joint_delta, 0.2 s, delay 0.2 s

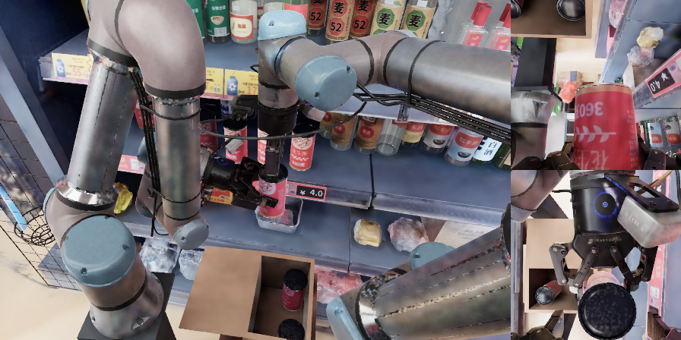R joints 121 -108 121 -102 -90 127, 230 -4 -128, -1 -1 -100, 100 -9 -1, 87. L joints 44 -60 157 -249 -133 21, 233 -9 -207, -4 -94 -34, 100 -4 -1, 66. Camera -328 -6 373, 74 6 -67, 8 -100 0

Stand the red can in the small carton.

R500500500500500500499 L499484498520496503460
